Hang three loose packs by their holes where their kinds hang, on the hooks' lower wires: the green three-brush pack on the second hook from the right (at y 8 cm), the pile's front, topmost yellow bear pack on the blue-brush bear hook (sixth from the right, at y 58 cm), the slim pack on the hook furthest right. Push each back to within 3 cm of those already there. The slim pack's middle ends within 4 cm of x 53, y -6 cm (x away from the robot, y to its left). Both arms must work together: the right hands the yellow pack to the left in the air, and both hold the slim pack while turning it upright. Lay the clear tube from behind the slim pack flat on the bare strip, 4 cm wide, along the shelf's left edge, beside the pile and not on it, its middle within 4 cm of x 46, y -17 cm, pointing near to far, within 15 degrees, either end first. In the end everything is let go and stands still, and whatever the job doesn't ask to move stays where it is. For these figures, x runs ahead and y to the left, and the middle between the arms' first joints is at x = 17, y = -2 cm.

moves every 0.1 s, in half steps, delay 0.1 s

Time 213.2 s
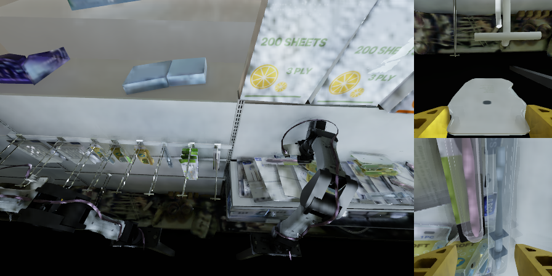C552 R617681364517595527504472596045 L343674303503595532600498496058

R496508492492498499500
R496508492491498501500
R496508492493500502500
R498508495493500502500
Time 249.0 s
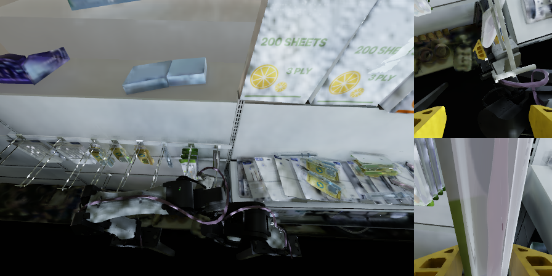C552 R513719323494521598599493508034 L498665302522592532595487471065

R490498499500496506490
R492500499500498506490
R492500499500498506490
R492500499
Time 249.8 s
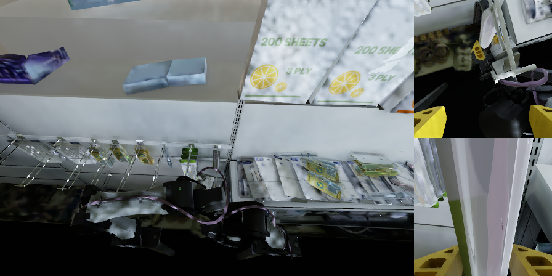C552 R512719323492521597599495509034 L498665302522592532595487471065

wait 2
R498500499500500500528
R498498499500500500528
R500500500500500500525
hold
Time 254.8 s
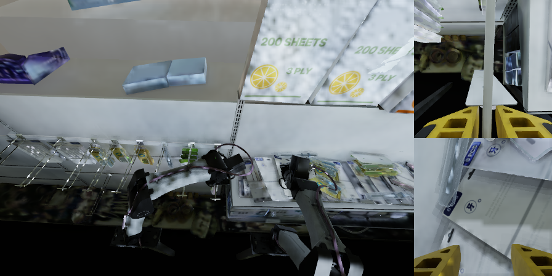C552 R597684344531572562533553422039 L510680334503594534600498497013

R563474569524504517500 L500514559504502506500
R546472557522500510500 L499514551502502505500
R542472560524498511500 L498514548504502506500
R547476564528500512500 L500512549504504506500
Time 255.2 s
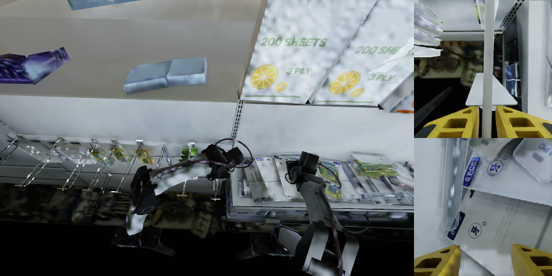C552 R606686350529573562524557421039 L510681341503594535600498497013

R567486568527504514500 L502512560504502506500
R548482555524502511500 L498514548504502506500
R543482558526500511495 L497514545504502506500
R542480560528500510495 L496514541504502508500
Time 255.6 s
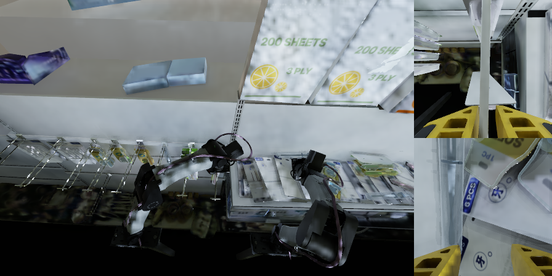C552 R614690355525573564515562423039 L511681348504593537600497497013

R550488562528502512500 L497514544504502508500
R546492555526502511500 L495516543504500508500
R533478546523500506500 L491516531502500507500
R519464536521500501500 L494512530502502507500
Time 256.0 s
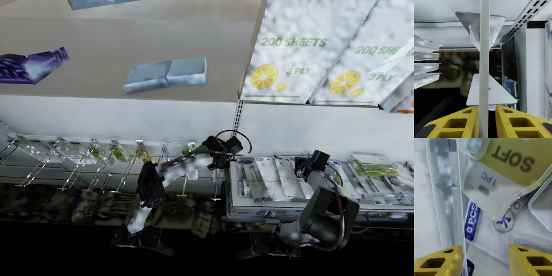C552 R620695361521571567507567426035 L512682354503592538600498496013

R511460527518498498500 L495512532502502505500
R509464522516498497500 L496512535502500505500
R508468520514498496500 L494516530502500507500
R509468518514498496500 L496516528500500506500
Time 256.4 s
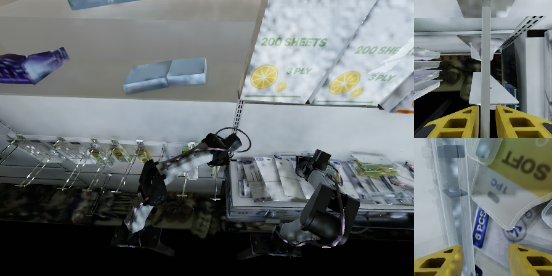C552 R621694363520569569506570428035 L512681357504592539600498496013

R507472515511498498500 L494516523500500506500
R506480508508500496500 L492516523499500508500
R502488505 L492516523499500508500
R500496500 L492516516499500508500
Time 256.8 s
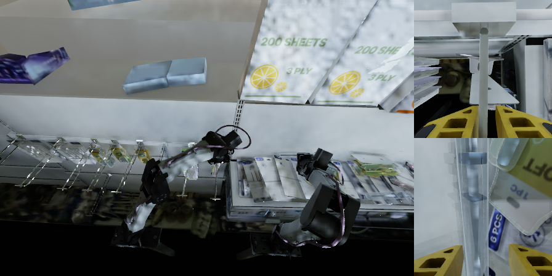C552 R622691365520566573507573432035 L512682361504592540600497496013

L490518511497500508500
L491516507497500508500
L492516506498500506500
L490516503498500506500
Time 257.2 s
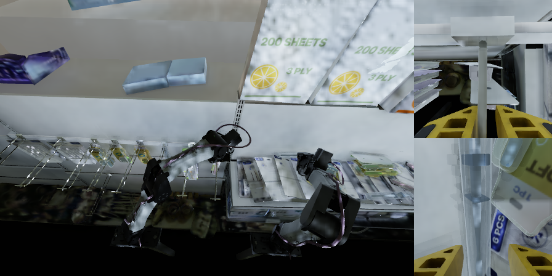C552 R622691366520565573508574433035 L513681363504592540600498496013

L490518503497500508500
L490518503497500508500
L491518501498500506500
L494510500
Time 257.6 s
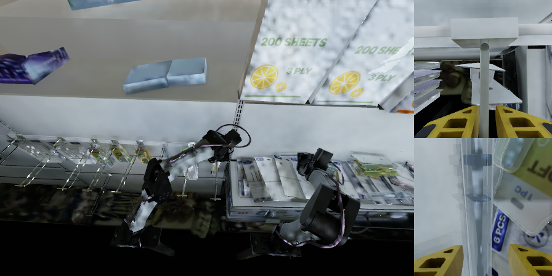C552 R622690366521564574508574433035 L512682363503592540600499496013

R499504497 L494502498
R499504497
R499504497
R501504498 L500496500
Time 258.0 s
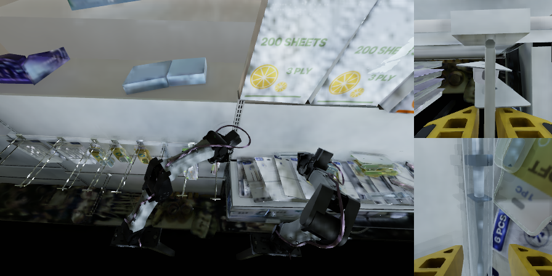C552 R622690366521564574508574433035 L511684363501592538600501495013

R501504498 L500494500
R501504498 L502494501
R499504497 L502494501
R499504497 L502492501
R499504497 L502492501
R501504498 L502492501
L502494501
L502494501
L500494500
L500494500
L500494500
L500494500
L501494498
R497506514500498506500 L499488474498500499500
R494510528500496511500 L497484448496500501500
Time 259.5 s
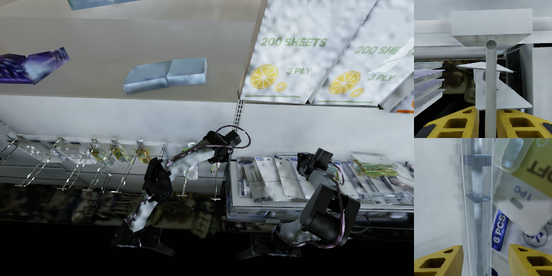C552 R622690366521565573508574433035 L511684363501592539600501496013

R497514537500496511500 L494470432498500499500
R501514545501496509500 L494460421
R499508544504494506500 L493450430506498500500
R499502540505496504500 L491448448512496502500
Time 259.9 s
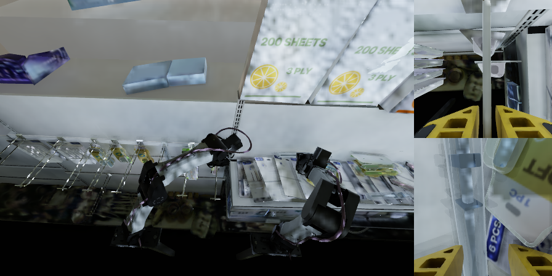C552 R623694368518567571504572431035 L511679355503592539600499494013

R502498537508496503500 L488454462513494505500
R502492530508496501500 L487476476509494505500
R500494530506496500500 L490480481507494505500
R499496527506496500500 L491480484507494505500
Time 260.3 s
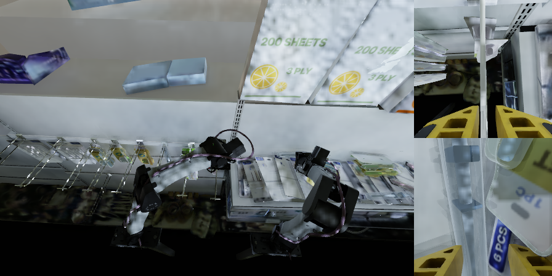C552 R623696370517568572504572431035 L511671349504589545600499493013

R501498528506496500500 L491476482508496503500
R501498526506498502500 L493472483508496501500
R499498525 L495472485506496500500
R499498525 L496474488506496500500
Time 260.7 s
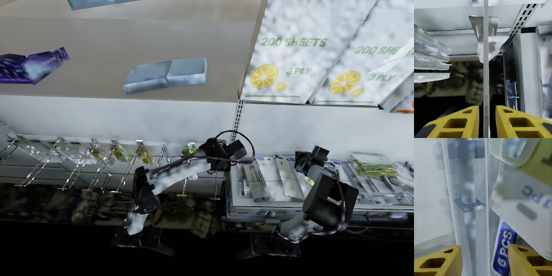C552 R623696372518567572504573432035 L510669347502588548600501494013

R498498525 L498478489506498500500
R498500523 L498478489506498500500
R499500521 L498480489
R500500519 L496484492
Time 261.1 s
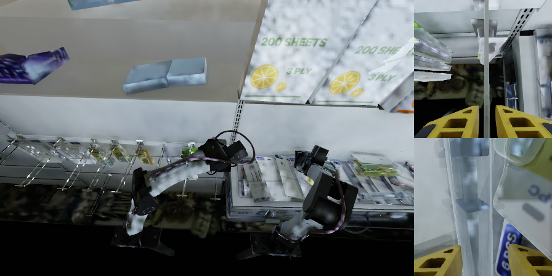C552 R623696373517566573504573432035 L510666345502586551600501495013

R500500519 L498490495
R498500518 L498492495
R498500516 L499492496
R497500514 L499492496
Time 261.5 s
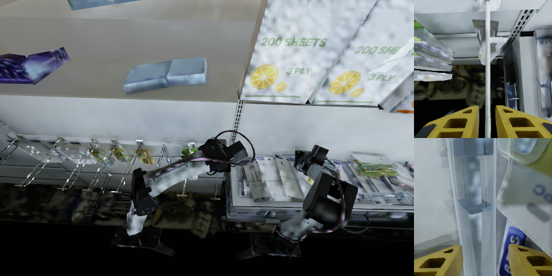C552 R624696374517566573504574432035 L510665345502586551600501495013

R497500508 L499492496
R496500505 L501496498
R497500503
hold
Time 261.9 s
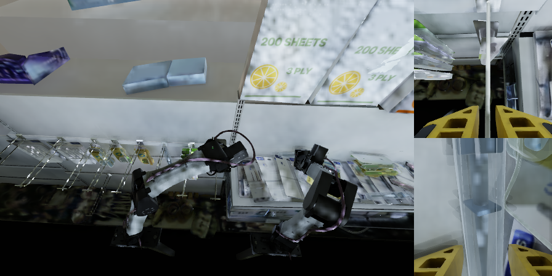C552 R624696375517566574504574433035 L510664344502586552600501496013

hold
hold
hold
R498500499500498500465
R498500499500498500465
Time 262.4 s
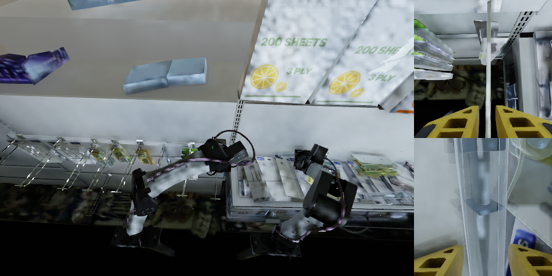C552 R623697375516566573504574433030 L510664344502586552600500496013

R501496503501500498475
R501496503501500498479
R501496503501500498480
R501496503501500498480
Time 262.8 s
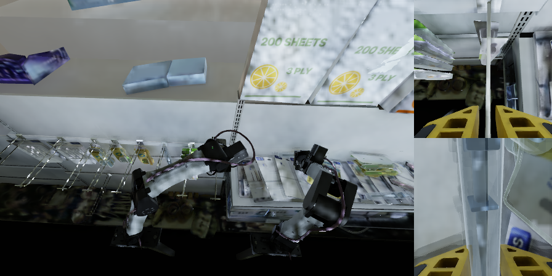C552 R623697375516566573504574432020 L510664344502586552600500496013

R501494503503500499480
R501496503
R501496503
R501496503
R501496503
R501496503
R501496503
R501496503
R502496501
R502496501
R502496501
R502496501
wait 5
R500486494 L474492489500504500512
R498474489 L449480477502510501512
R496464482 L424468469502514501507
R498464482 L441454475504512495500
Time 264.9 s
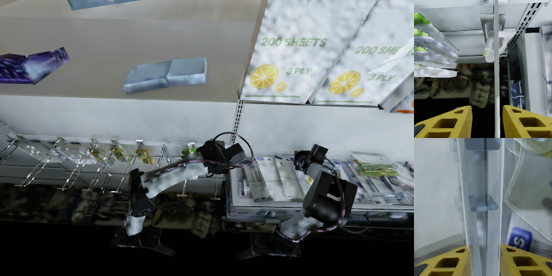C552 R623696375516566573504574433019 L506665343500586551600504494024

R492462476500498500490 L445448476505514491512
R484464469497496503490 L442460473502516494512
R478464460494496504490 L425470467500518500507
R482480462490496503490 L445474476499514497500
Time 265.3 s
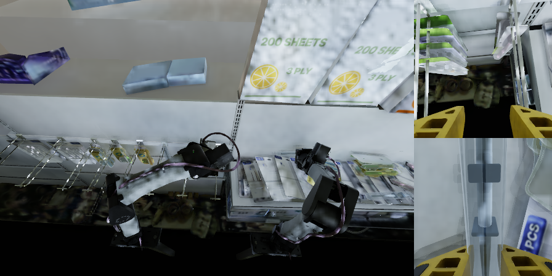C552 R622689374516563576506577436018 L496659338505585553599502488035

R469486451487494508490 L444470474499516496512
R452492438483490513490 L439474470499518497512
R437488427481488517490 L424474462498520499507
R450496438483490513490 L442474471499516497500
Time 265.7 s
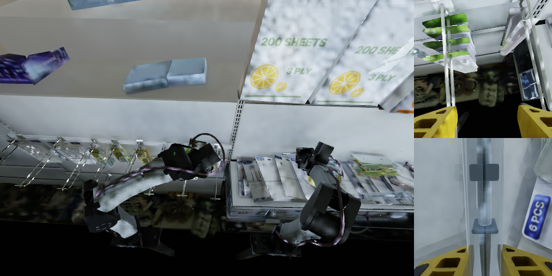C552 R618683371512562578507577437018 L487654335509584554598501481047

R444514436480490514490 L440474470498516499512
R437532433477488517490 L436482466495518502512
R425534424474486518490 L419484459494520504507
R439526440479488516490 L436486465495516502500
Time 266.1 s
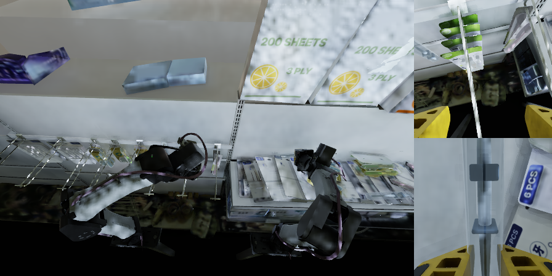C552 R611679364505564577507577436017 L478648332514583555597500475058

R434528440479488516490 L461494473496512501500
R425540437479486518490 L486508485495508502500
R418548433477484517490 L495518490492506504500
R413544429478484520490 L494516492492504504500
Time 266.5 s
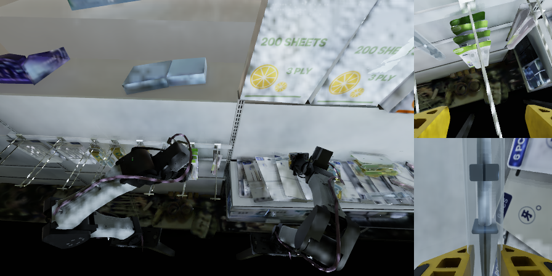C552 R603679360498565576507576435017 L472645329517582555596499472059

R419540431479486518490 L494514492493504502500
R422540432479488518490 L496512492495504502500
R444536444479492516490 L498506493
R454540452480494514490 L498500495
